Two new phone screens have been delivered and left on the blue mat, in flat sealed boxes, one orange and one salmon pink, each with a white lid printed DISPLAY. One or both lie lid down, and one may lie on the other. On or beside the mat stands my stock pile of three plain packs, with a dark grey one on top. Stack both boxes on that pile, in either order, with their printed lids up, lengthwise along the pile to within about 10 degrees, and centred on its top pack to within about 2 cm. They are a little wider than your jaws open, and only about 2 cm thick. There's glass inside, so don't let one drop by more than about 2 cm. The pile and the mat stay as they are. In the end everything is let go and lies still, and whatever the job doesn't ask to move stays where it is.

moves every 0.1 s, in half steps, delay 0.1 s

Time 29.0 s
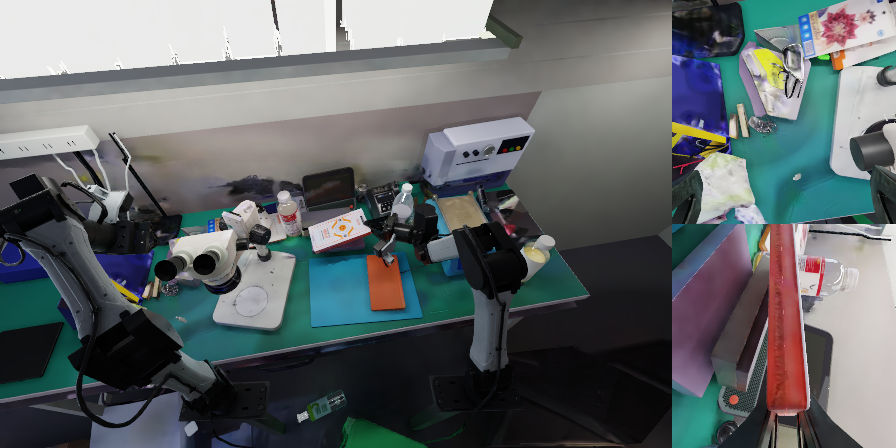C552 R516689399411519541479402497015 L379638348497587549600501504098

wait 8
R499482490
R499462484
R499446470498502500490
R499434460500506502490
R497450438500516500490
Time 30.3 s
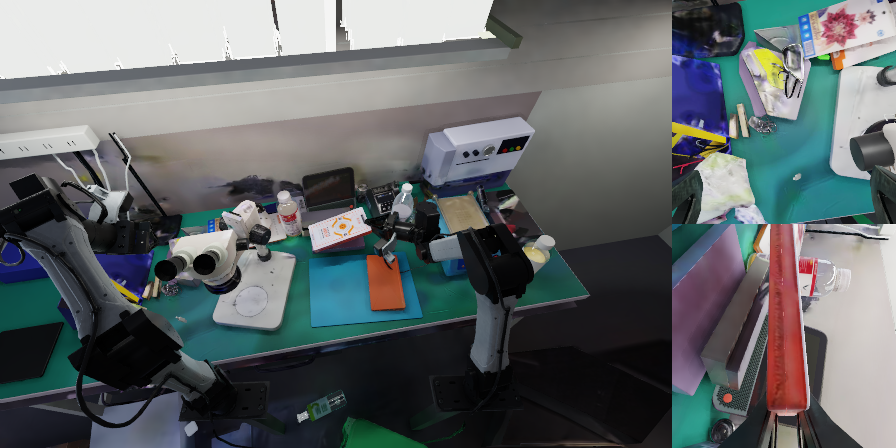C552 R516682396411519542478402497015 L379638348497587549600501504098

R496472424496526500490
R497490438496526500490
R499488444500528502490
R506480449504532504490
R510478449504532504490
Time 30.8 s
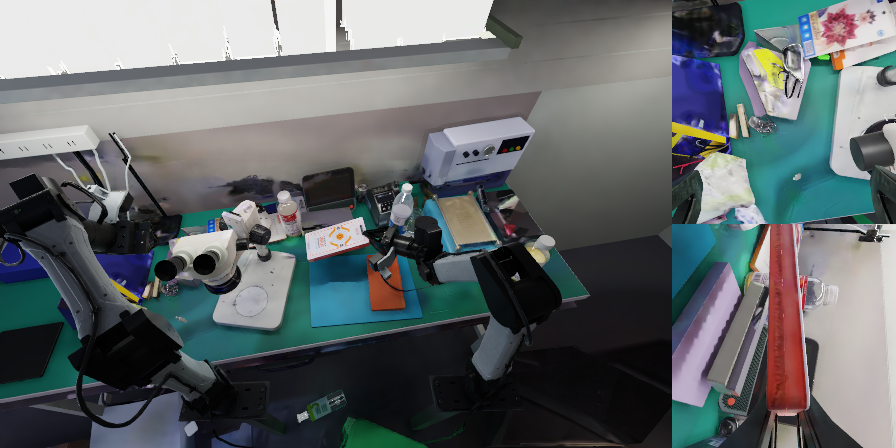C552 R515681380418523552475403504015 L379638348497587549600501504098

R503470442506530505490
R505470441508532505490
R508476449506532505490
R507480445506532505490
R511480445506534505490
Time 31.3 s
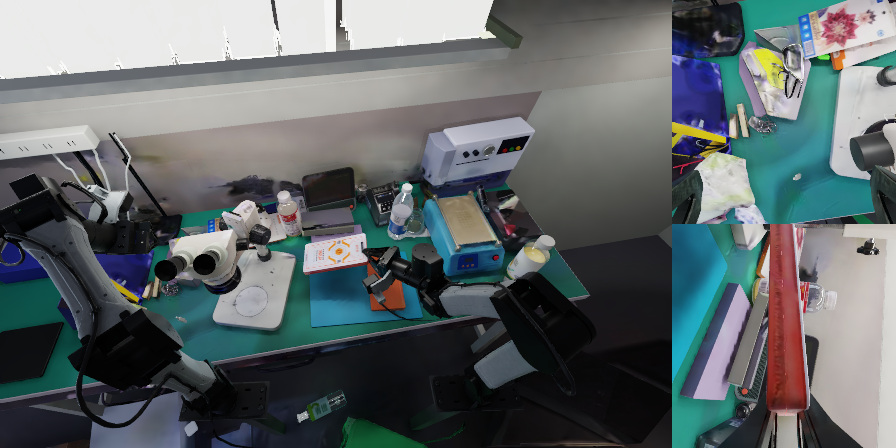C552 R513679364425524562475403506015 L379638348497587549600501504098

R514484451504532506490
R514484447505534508490
R516490447505538508490
R518498450502536506490
R520500450502538506490
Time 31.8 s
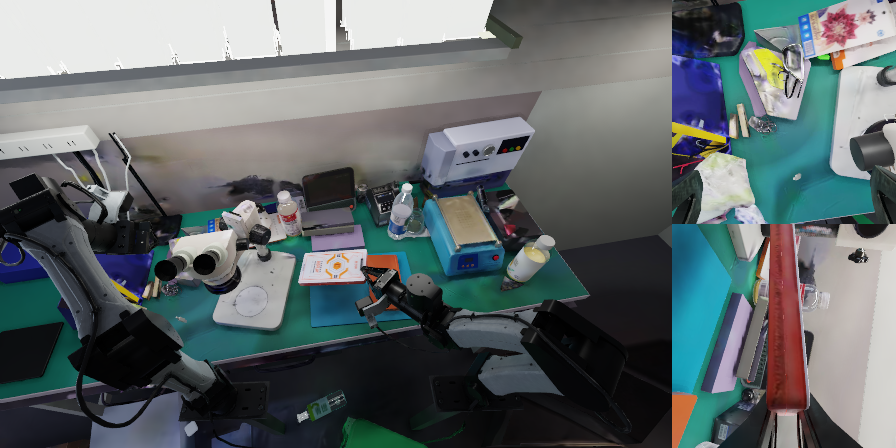C552 R510679347432522570475403506015 L379638348497587549600501504098

R524498452502542506490
R525496466503538508490
R527500462503540508490
R531504459503546508490
R529504467503540508490
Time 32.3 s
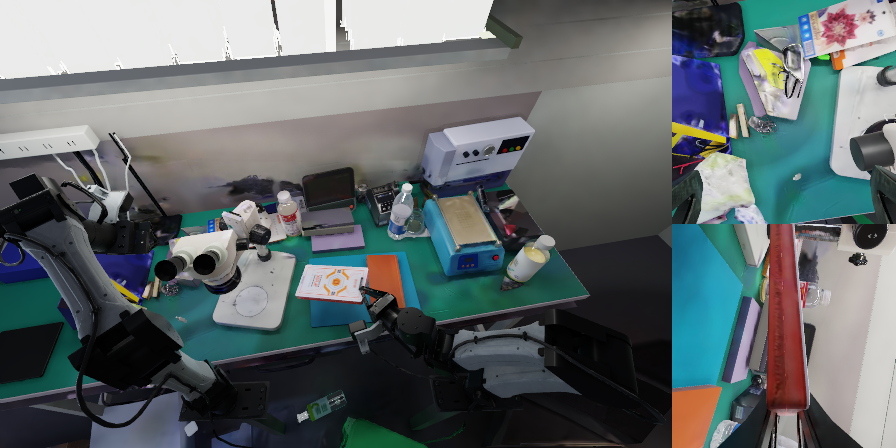C552 R510680335443521580476403508015 L379638348497587549600501504098

R527514462503542508490
R533522463502550506490
R527518468504544506490
R523510468505544510490
R526508474507548515490
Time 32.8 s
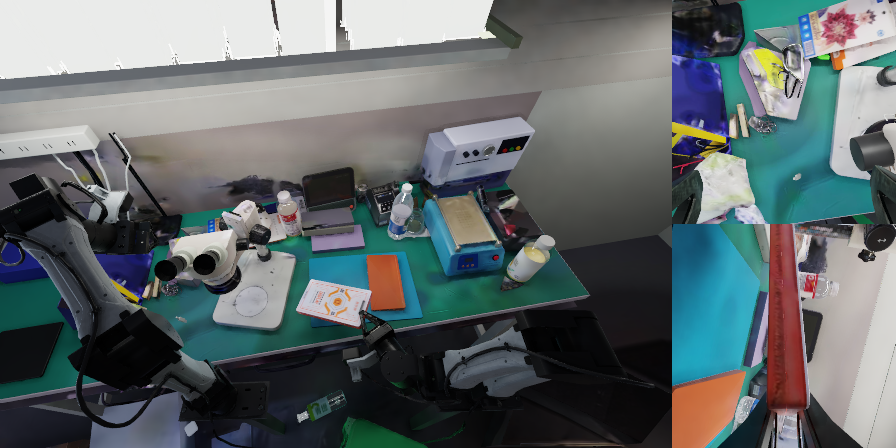C552 R510685323455521587476404510015 L379638348497587549600501504098

R524514474509546511490
R524520476509540507490
R533518491510538505490
R536514497512532503490
R538514499514526501490
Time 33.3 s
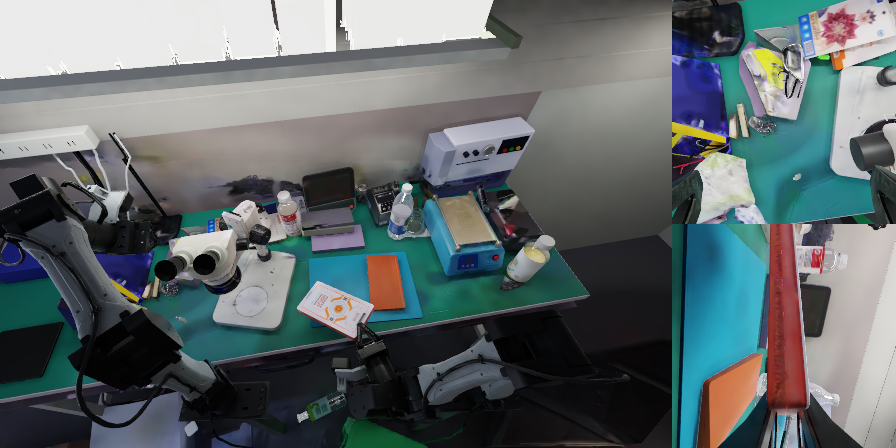C552 R508688317469520593483403516015 L379638348497587549600501504098

R538512499516524499490
R534506499518520498490
R530502499520518498490
R532498501522514498490
R528496504524512496490
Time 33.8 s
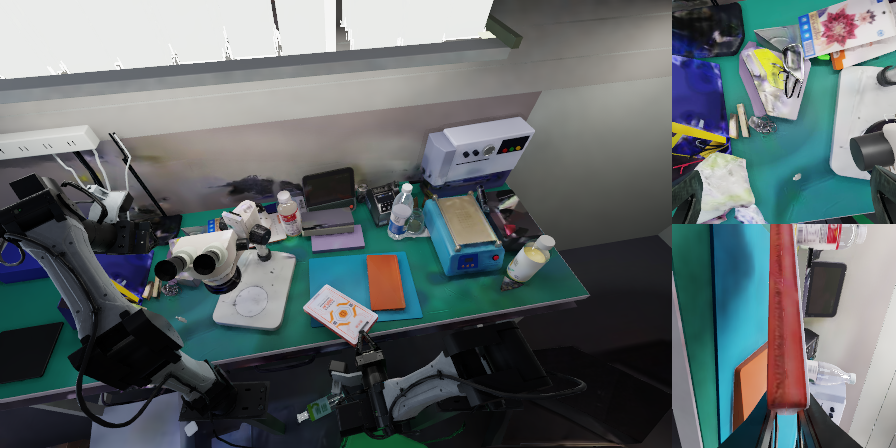C552 R510695314483522596488403520015 L379638348497587549600501504098

R524488504522506494490
R518484504521504492490
R514484503521502492490
R508492501519500490490
R510496499519500486490
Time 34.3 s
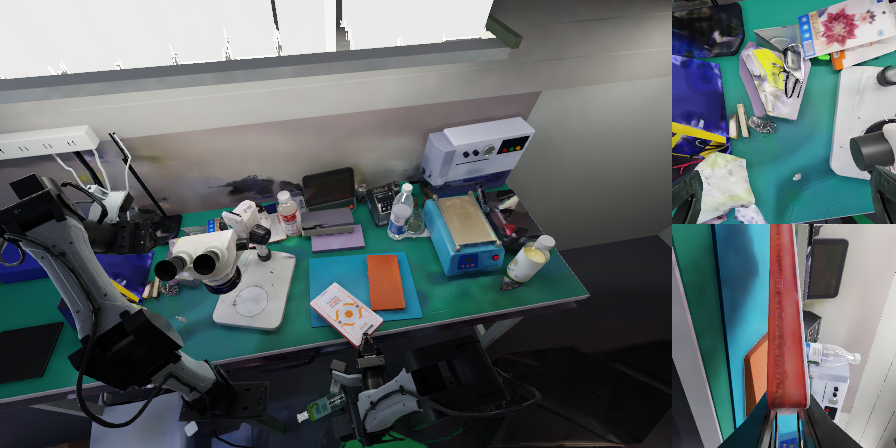C552 R512698314490518598493402517015 L379638348497587549600501504098

R510488501517498487490
R506486501515496485490
R508482503515494483490
R506482503512494481490
R504484504512492481490
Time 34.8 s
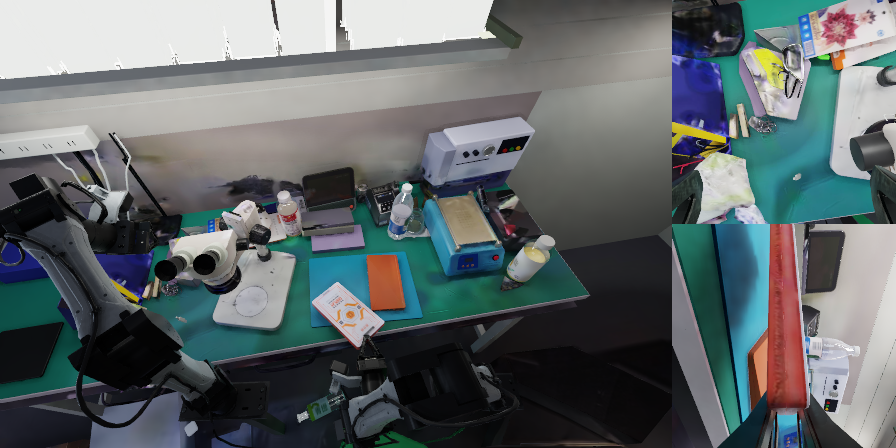C552 R513698314492516598496401515015 L379638348497587549600501504098

R504486504512492481490
R502486504512492481490
R504488504511494483490
R504490502507496487490
R502492502505498492490
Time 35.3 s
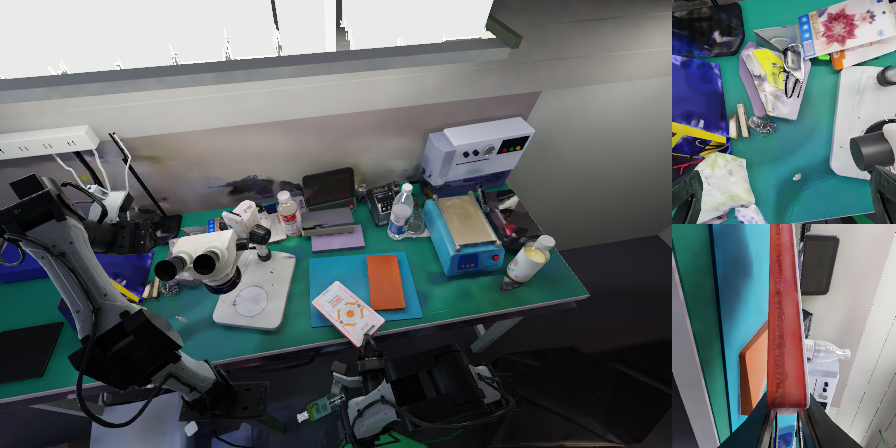C552 R513697314490512599489401511015 L379638348497587549600501504098

R502496500
hold
hold
hold
hold
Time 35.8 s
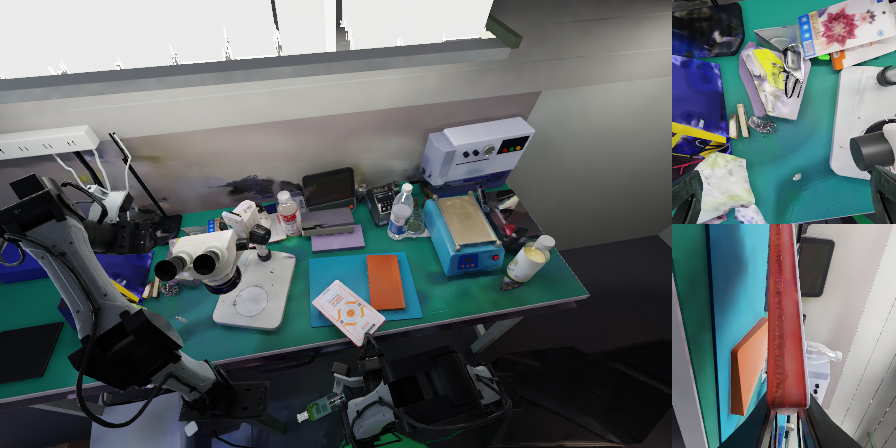C552 R513696314490510599486401509015 L379638348497587549600501504098

hold
hold
hold
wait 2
R502518502
R500532502
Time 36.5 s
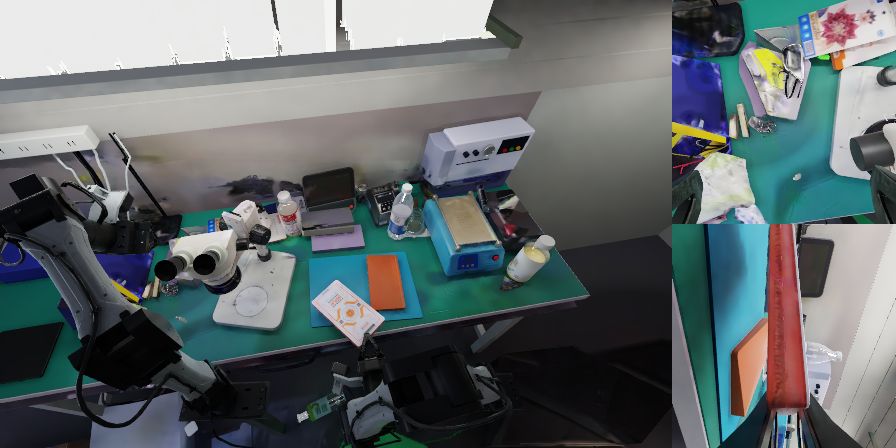C552 R513696314490510599487401509015 L379638348497587549600501504098

R500540502
R500540502
R498530502
R498526502
R498516502498500502514
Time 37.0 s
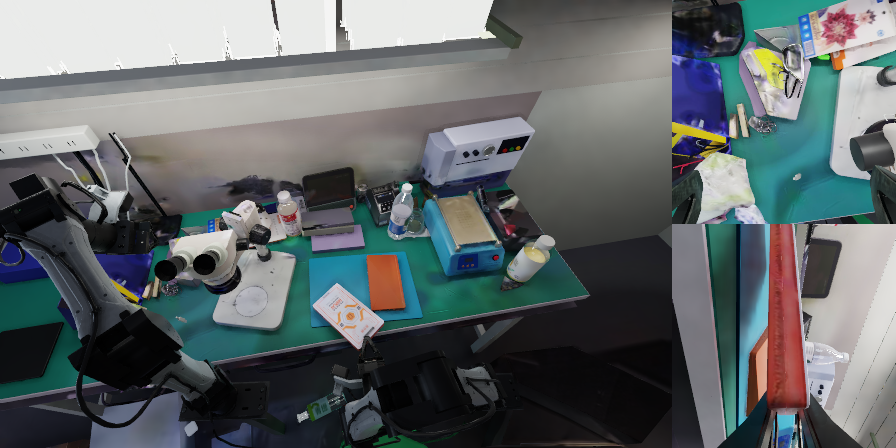C552 R513703314490510599486401509015 L379638348497587549600501504098

R500512502
R500506502498500502496
R502504502498500500487
R502504504498500500493
R502502504
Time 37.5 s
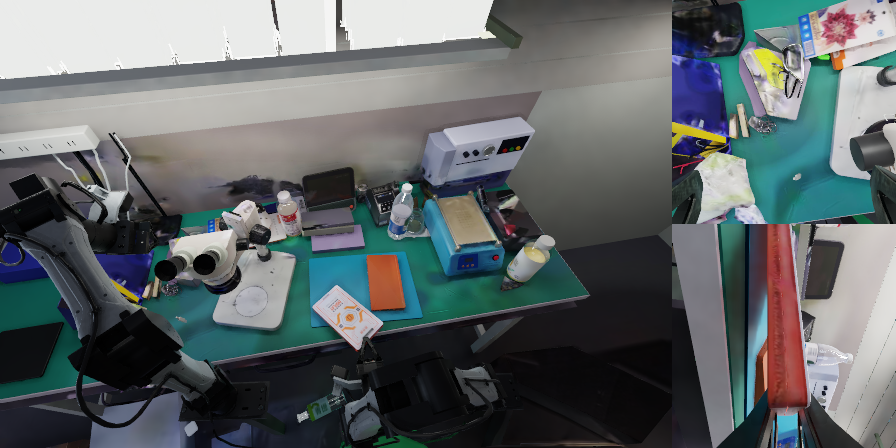C552 R513704314489511599487401509016 L379638348497587549600501504098

hold
R500496502
R500504500500502500507
R500514500500502502507
R500524500500502502512
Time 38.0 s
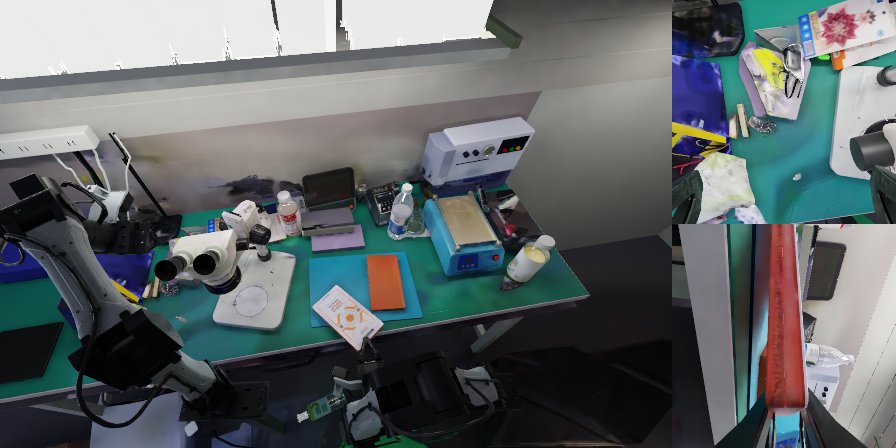C552 R513705314489511599487401510022 L379638348497587549600501504098

R502534502500502500507
R502540502500502500511
R500540500500502502507
R500532500
R500522500
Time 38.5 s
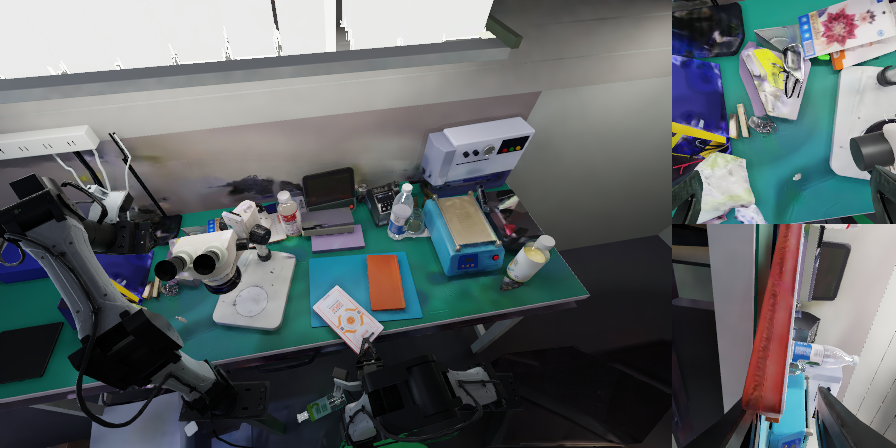C552 R513709314489511599485401509036 L379638348497587549600501504098

R503512484
R505508465
R510506451
R520502446
R525466462490508497500
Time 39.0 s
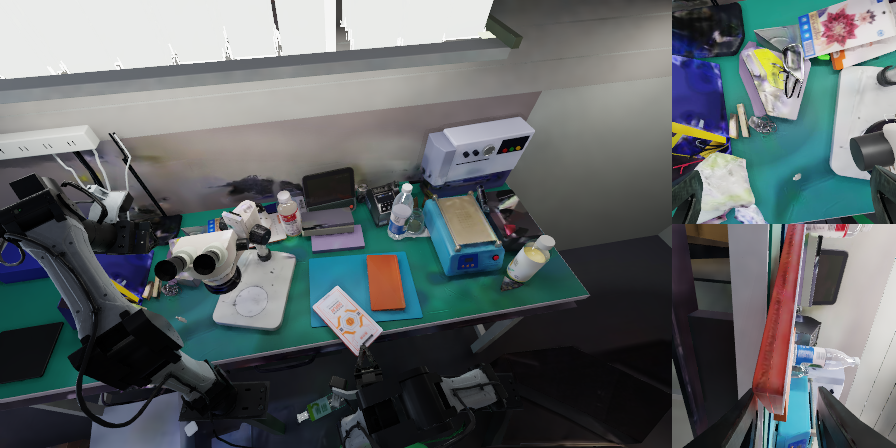C552 R511710307485511598489401509036 L379638348497587549600501504098

R526432480480510496500
R520402500470510499500
R509390509464508501500
R499420532470506497505
R493454555477506488505
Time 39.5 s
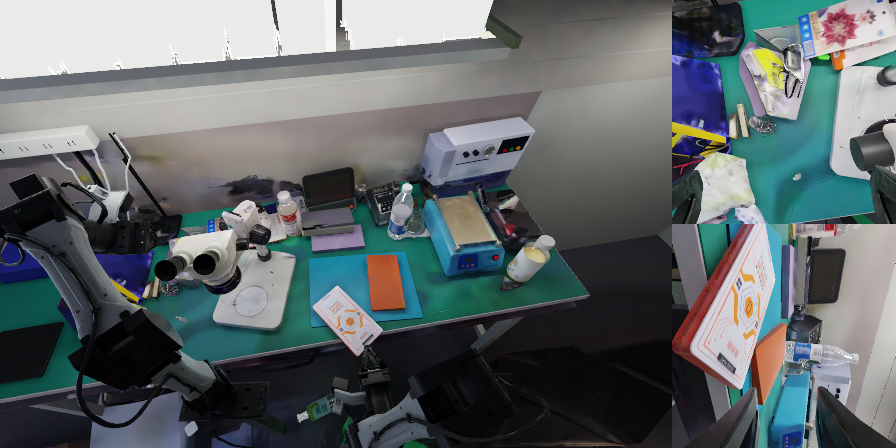C552 R512692305485523596495403523037 L379638348497587549600501504098

R486490567485502485506
R476506568487500489500
R465508567490496495506
R454504568490494501505
R448502573488494505508
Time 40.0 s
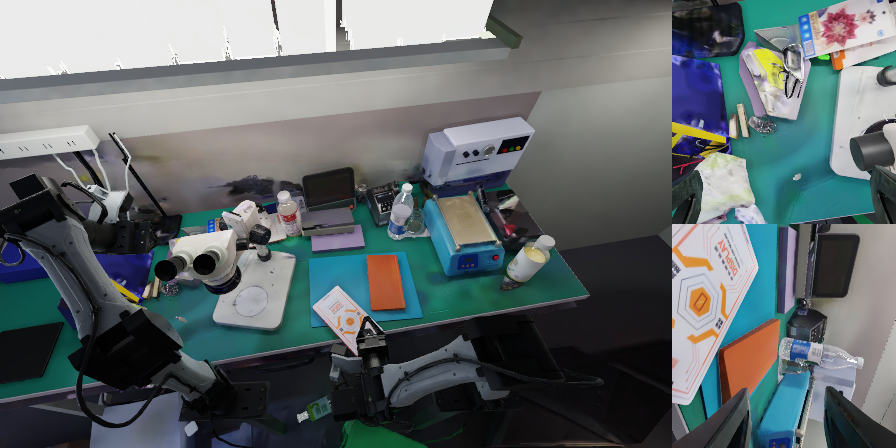C552 R512687321492532594489406531047 L379638348497587549600501504098

R440500575489492509506
R441498565489492511500
R439498567493490511500
R438498571495490512500
R441500581495492512500
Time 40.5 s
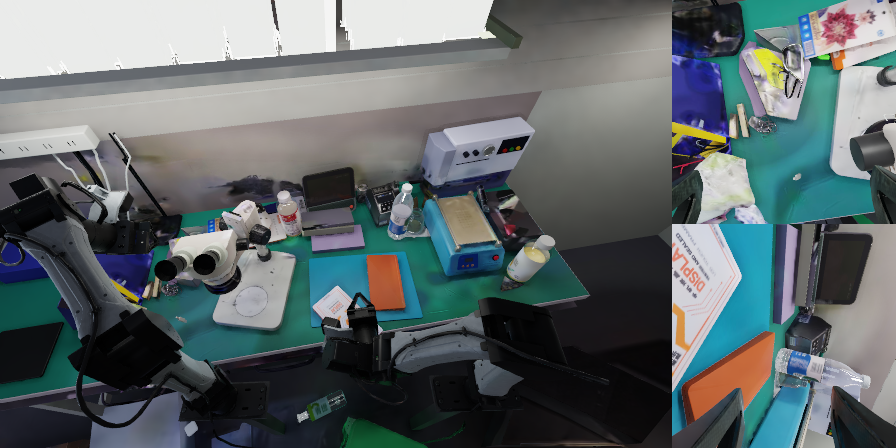C552 R507687336493536593488407535053 L379638348497587549600501504098

R447504561497492512500
R445510561497490510500
R439508567499490514500
R437506584501494516500
R442498569502494518500
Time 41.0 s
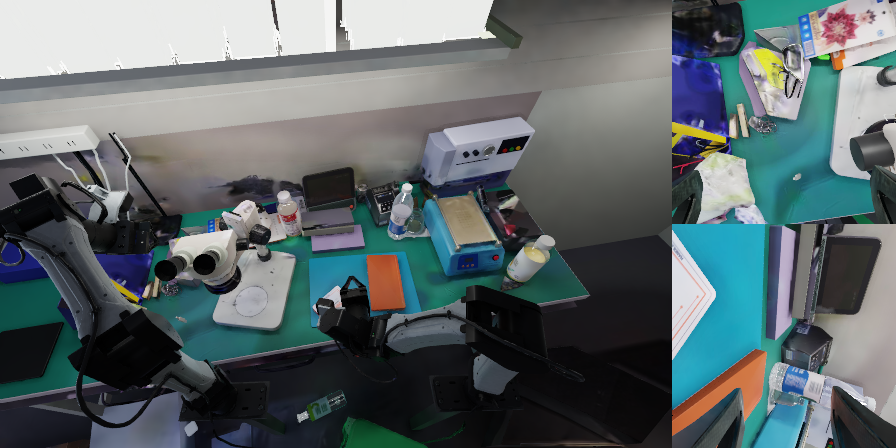C552 R504690350494537593486408536053 L379638348497587549600501504098

R437494567503492518500
R438494571504492520500
R437500590503494518500
R448500573503494518500
R448500571503492518505
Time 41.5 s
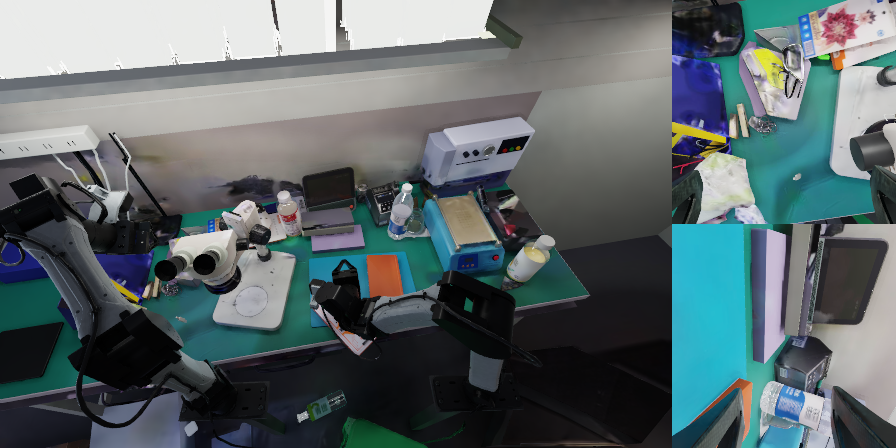C552 R499692364495536593487407535053 L379638348497587549600501504098

R444500573505492518505
R439502589505494518500
R452502574505494518500
R458504568503492516500
R459506562503492516500
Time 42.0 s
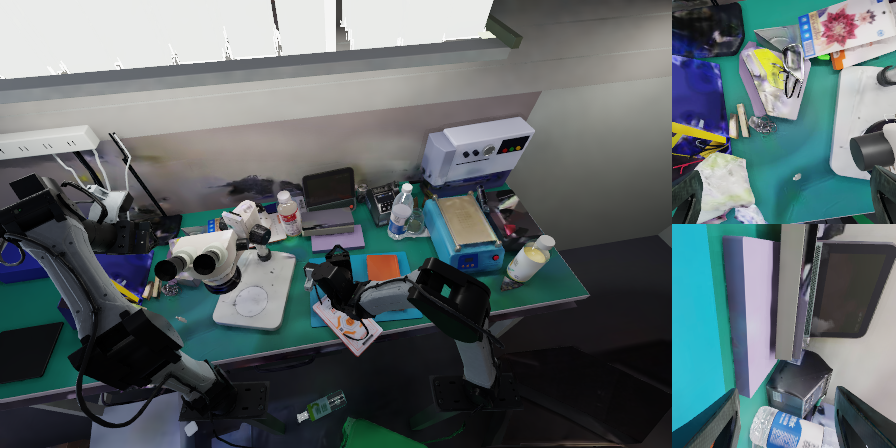C552 R495694376495536593488407535057 L379638348497587549600501504098

R455508564503492516500
R462506551503494516500
R467508543503492516500
R469504537505492516500
R469504539505494516500
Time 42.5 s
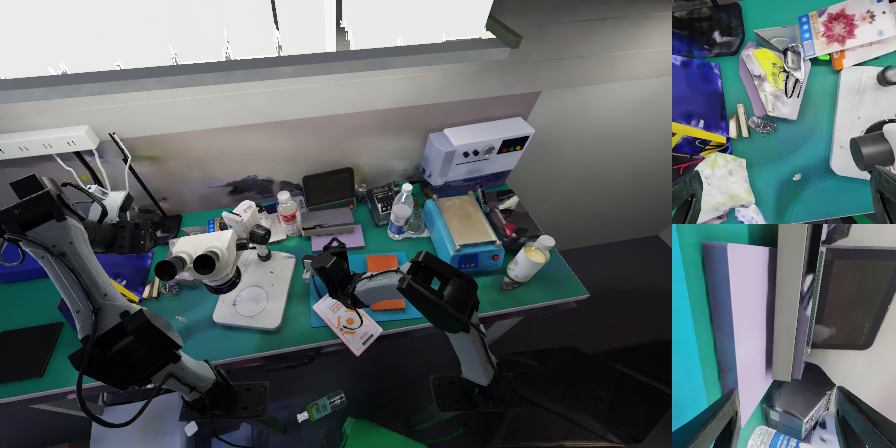C552 R492697384494536593487407535057 L379638348497587549600501504098

R471504537505494516500
R471502535505494516500
R473502532505494518500
R473502532503494518500
R473502532503494516500
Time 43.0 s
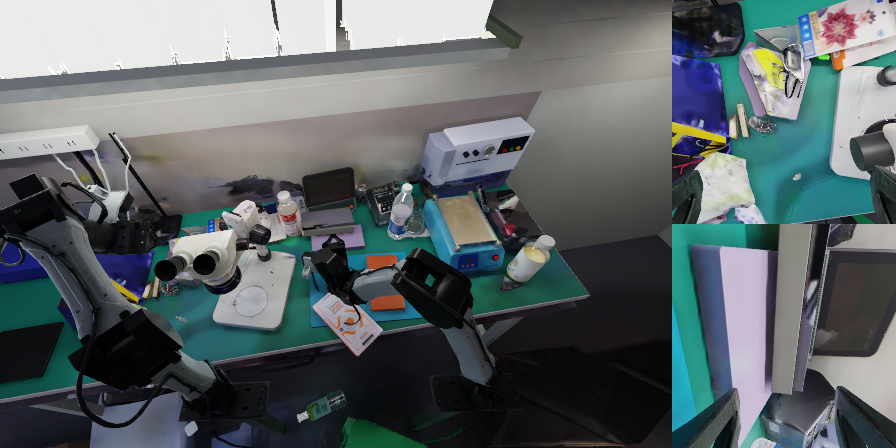C552 R491699388494536593487407535057 L379638348497587549600501504098

R474498528503494516500
R476498522505496516500
R477500516503496514500
R477500516503496514500
R477498516505496514500
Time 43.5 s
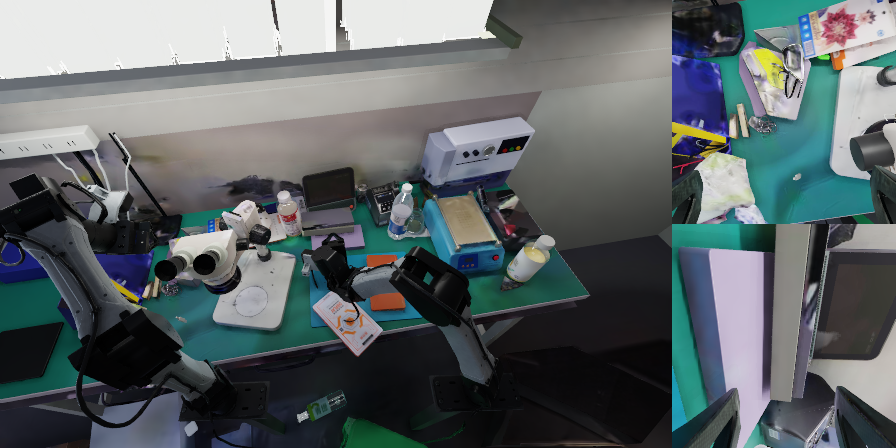C552 R491698390493536593488407535057 L379638348497587549600501504098

R477500514503496514500
R483500511503496514500
R489496509503496512500
R493492507503498510500
R496494504502500506500
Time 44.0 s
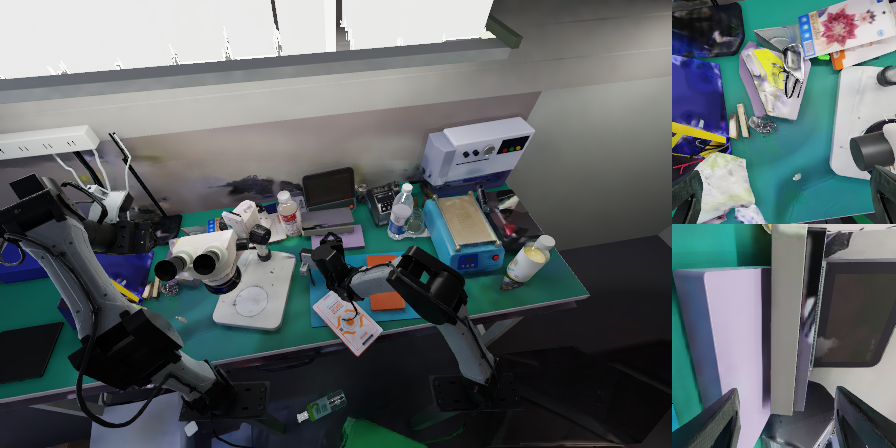C552 R488699391490534593492406533057 L379638348497587549600501504098

hold
hold
hold
hold
R497506512
R494510527
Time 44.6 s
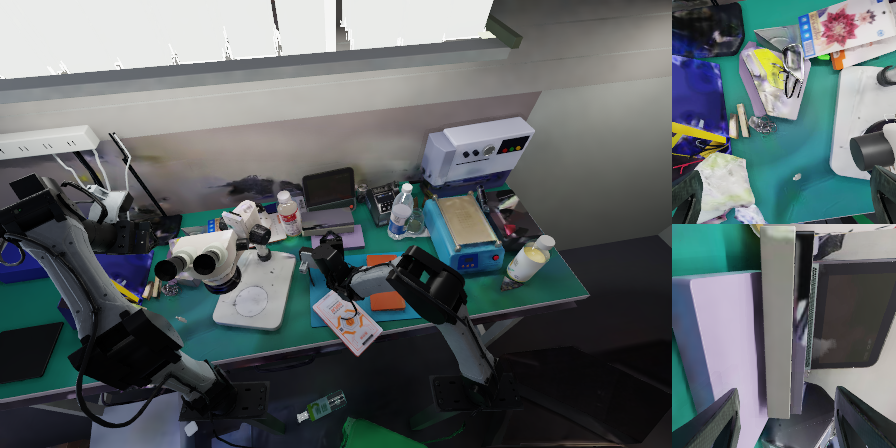C552 R488698392489533594494406533057 L379638348497587549600501504098

R493516537500500498493
R497518536498500498493
R498514528
R496510520
R495508516499498494500
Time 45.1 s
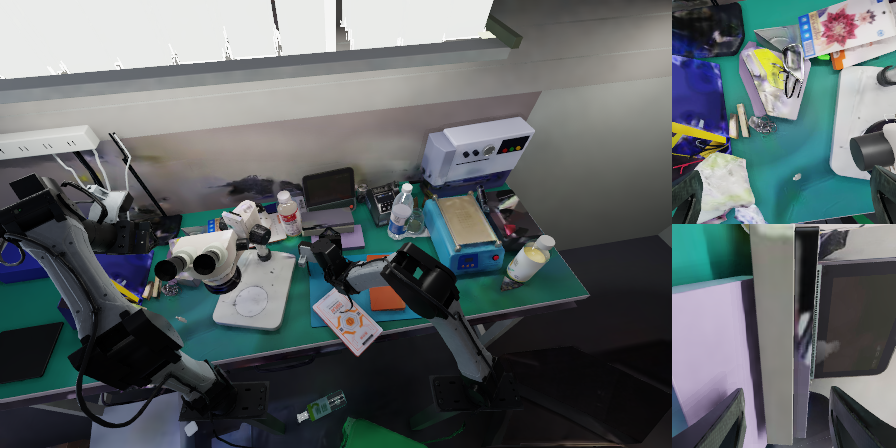C552 R486700399489533594496405532051 L379638348497587549600501504098

R497512516498498494500
R501514512497498492500
R503512512497498492500
R503512514497498492500
R501512512497498492500
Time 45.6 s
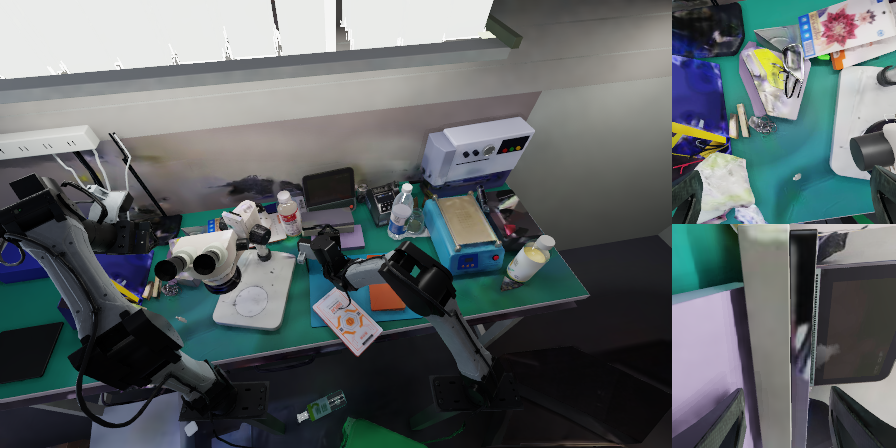C552 R485701402489532594497405532051 L379638348497587549600501504098

R503512508497498492500
R504510502497498492500
R504510500497498492500
R504508500497498492500
R504508500497498492500
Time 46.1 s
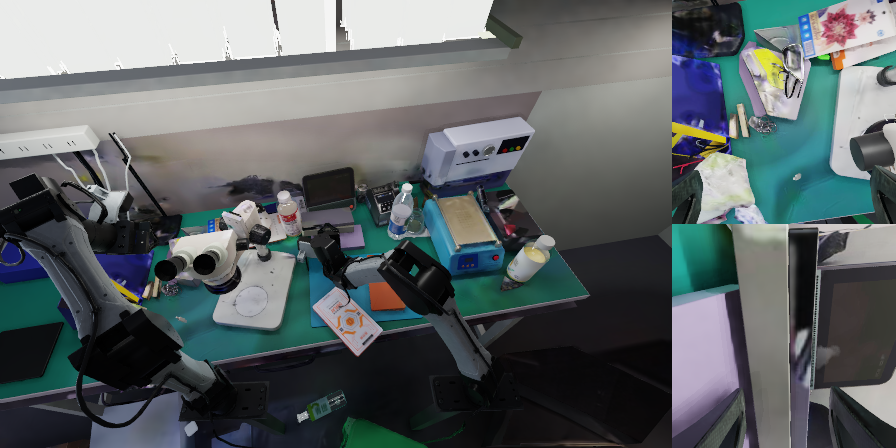C552 R485702403489532594496405532051 L379638348497587549600501504098

R504508500497498492500
R504506500
R502504498
hold
hold
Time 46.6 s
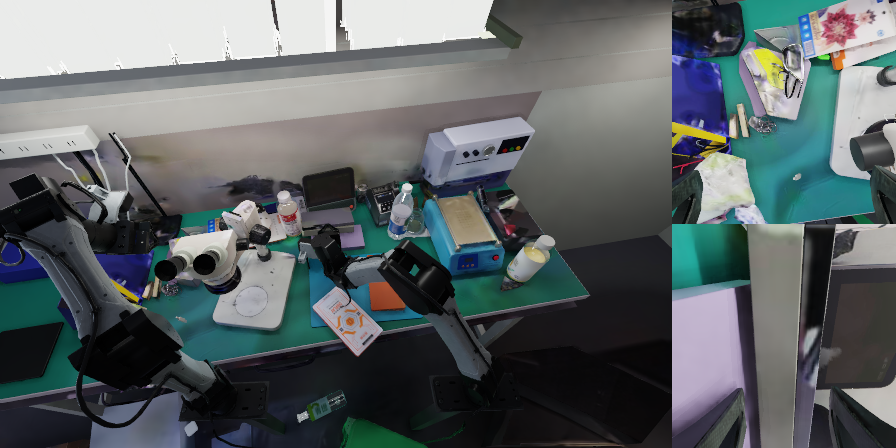C552 R486702403489534594493406533051 L379638348497587549600501504098

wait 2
R499500506
R497500514
R498500520
R498500524
R500502518
R497502516
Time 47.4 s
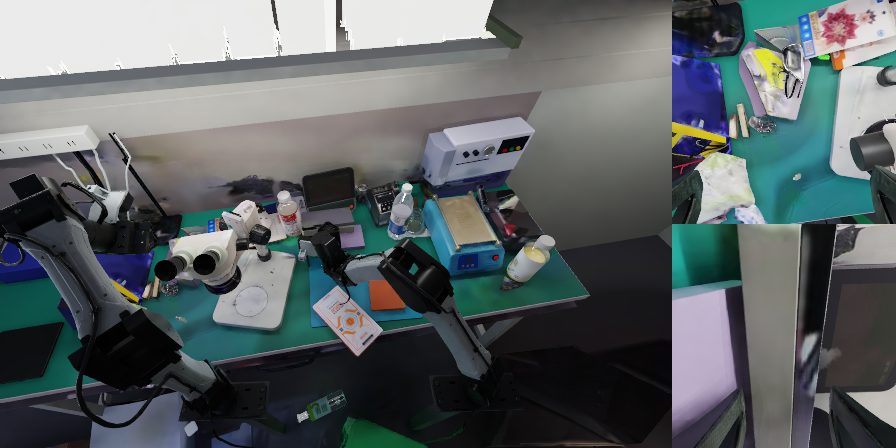C552 R486703406489534594493406533051 L379638348497587549600501504098

R495502514
R495500514
R497500510
R499502508
R498504504500500500490
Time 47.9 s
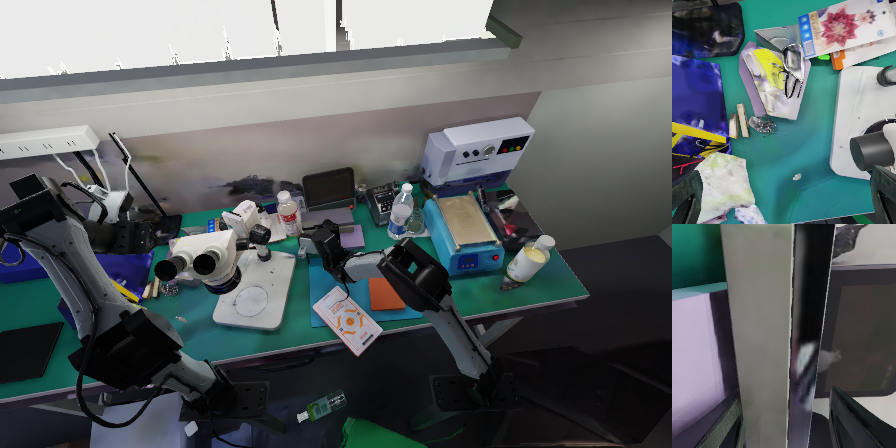C552 R485703408489534594493406533051 L379638348497587549600501504098

R498506502500500502491
R500508500500500502486
R500506500500500502490
R500504500500500502482
R500504500500500502483
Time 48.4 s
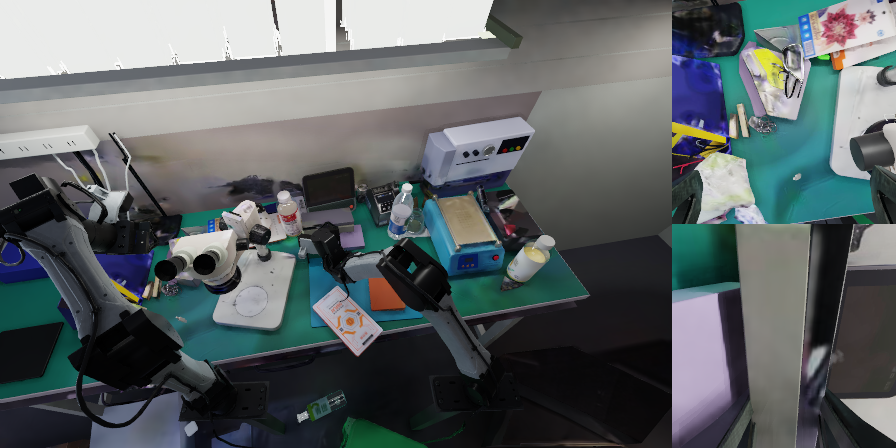C552 R485704408489534593492406534037 L379638348497587549600501504098

R500504500502500502484
R500504500502500502485
R500502500502500502485
hold
hold
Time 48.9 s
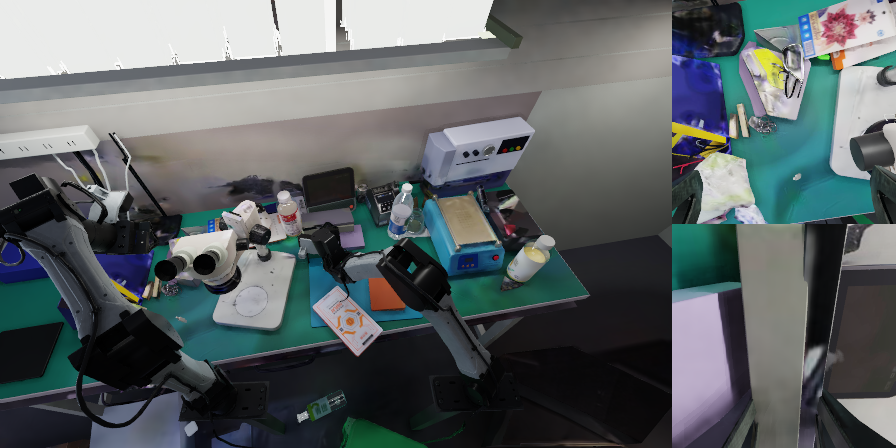C552 R485704408489534593493406533034 L379638348497587549600501504098

hold
hold
hold
hold
hold
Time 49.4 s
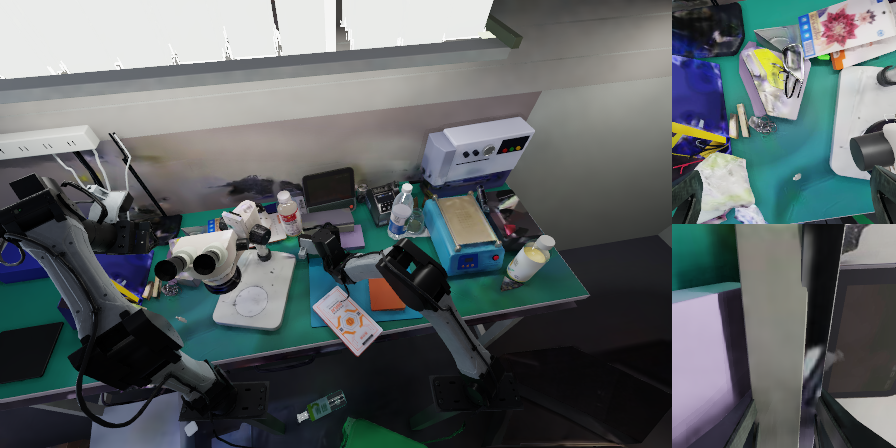C552 R485704408489533594493406533033 L379638348497587549600501504098

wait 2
R502490498504500500490
R504482496510502501490
R505472494516502503490
R505464492520502502490
R511460483520504502490
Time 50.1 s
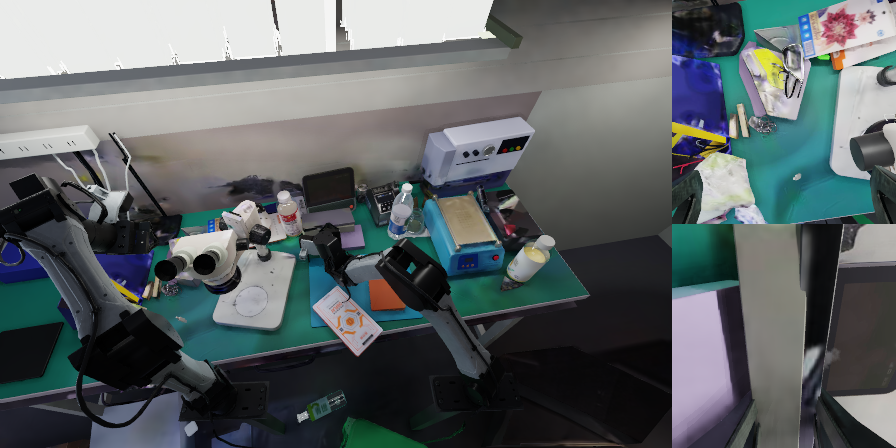C552 R486704407488530595494404529033 L379638348497587549600501504098

R514454479518506502490
R517454468516506503490
R519454458514508501490
R520454452512508499490
R518454450510506499490
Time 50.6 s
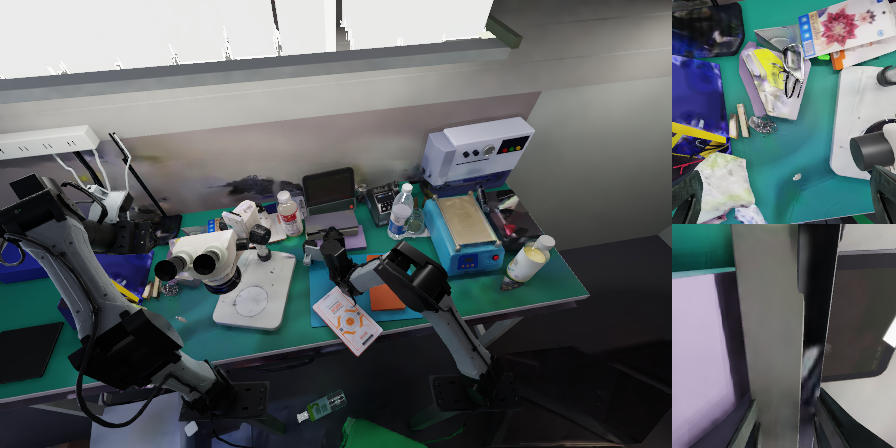C552 R490704402488523597495403522032 L379638348497587549600501504098

R516456452508506499490
R514456457508506501490
R511458463508506501490
R508458473506504501490
R504458478506504499490
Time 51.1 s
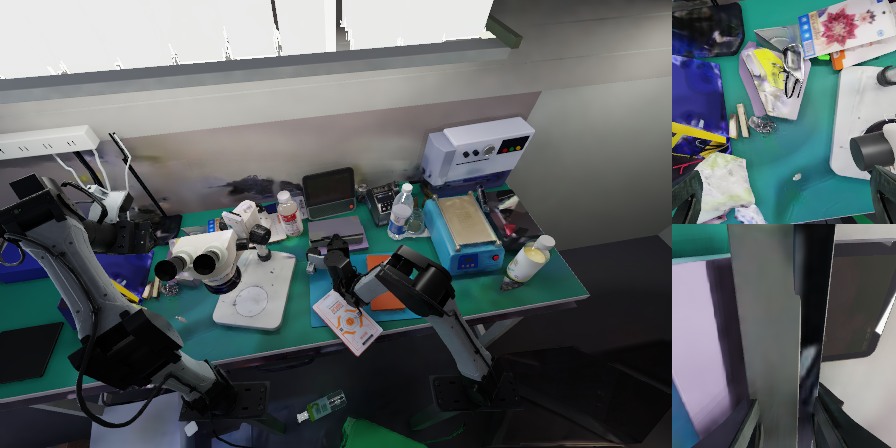C552 R493703396490521597496402520031 L379638348497587549600501504098

R504460478506504499490
R504460476506504499490
R504462474506504499490
R504462474
R502462476
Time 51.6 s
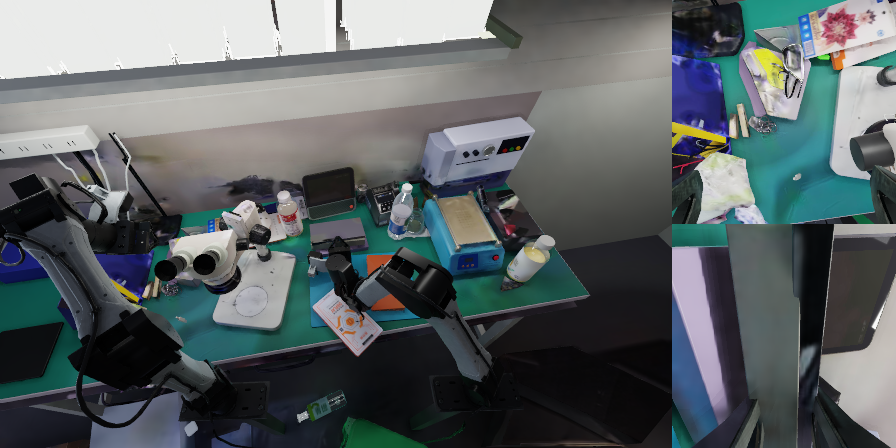C552 R494703393490519598496402519030 L379638348497587549600501504098

R500462482
R497464486
R497464488
R497464488
R497464488
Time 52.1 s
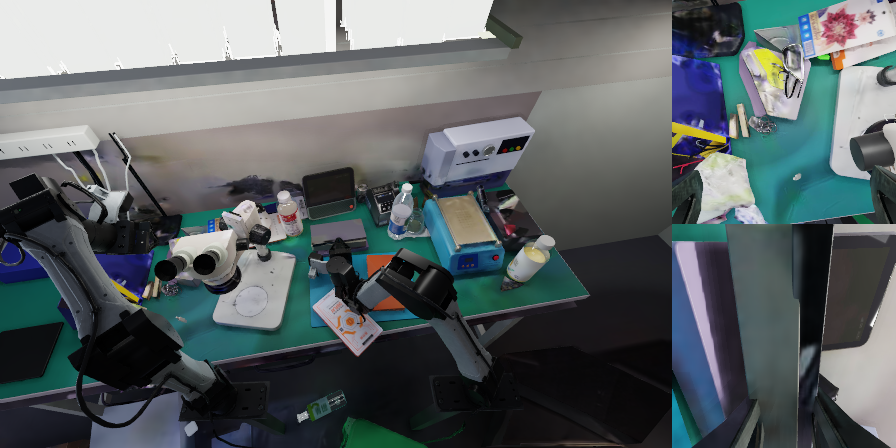C552 R495702391491519598495402519030 L379638348497587549600501504098

R495466492
R496472498
R498476504505502508490
R501478506505502510490
R501478506505502510490
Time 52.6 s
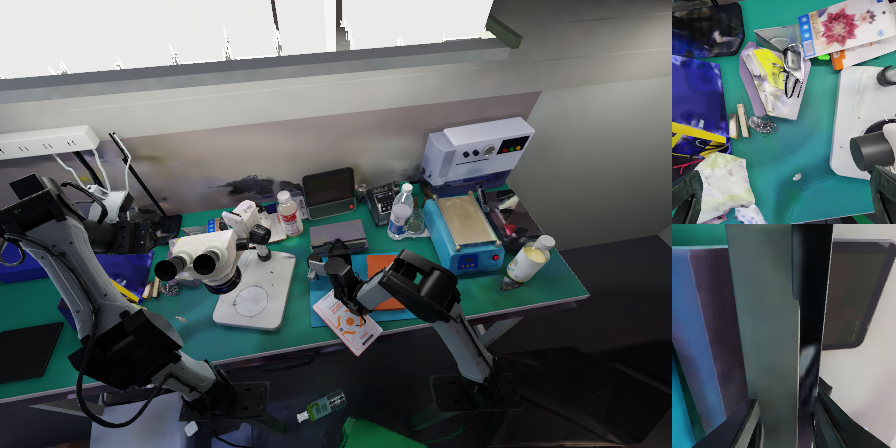C552 R494701389491520598492402519030 L379638348497587549600501504098

R499480506505502508490
R501484506505502508490
R499490506503502508490
R498492504502500506490
R496494504
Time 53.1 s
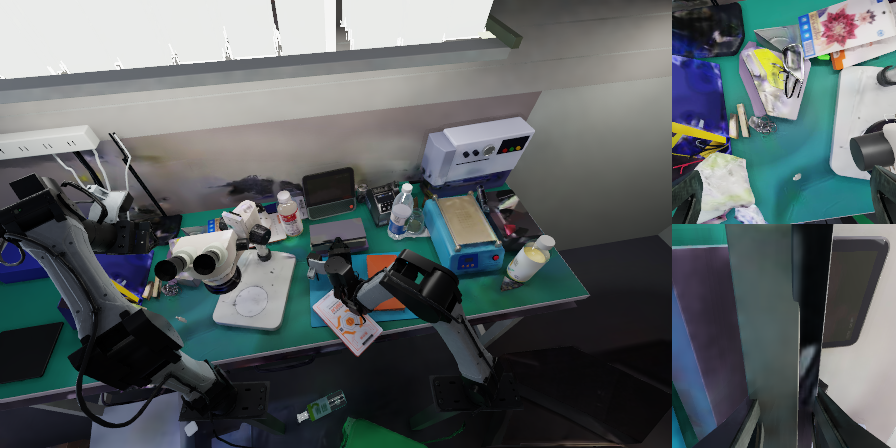C552 R494699390491519598494402518030 L379638348497587549600501504098

R496494502
R496496502
R496498502
hold
hold
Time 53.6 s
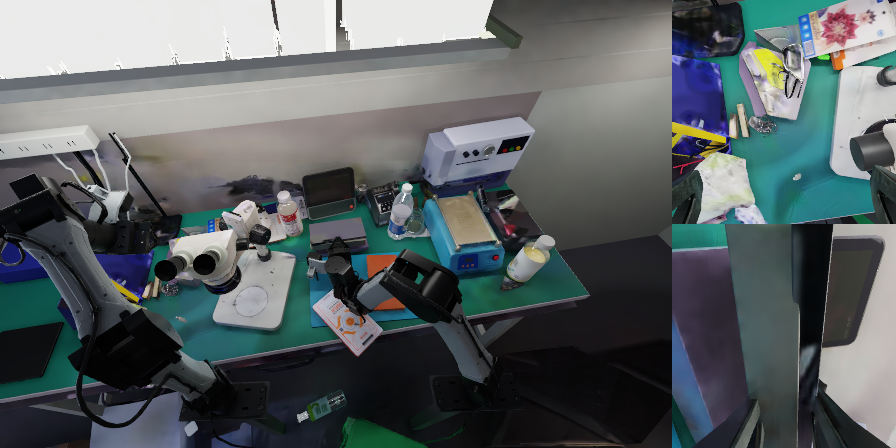C552 R494698390491518598495402517030 L379638348497587549600501504098

hold
hold
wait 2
R496506504500502500490
R495510508500506500490
R495516510500506500490
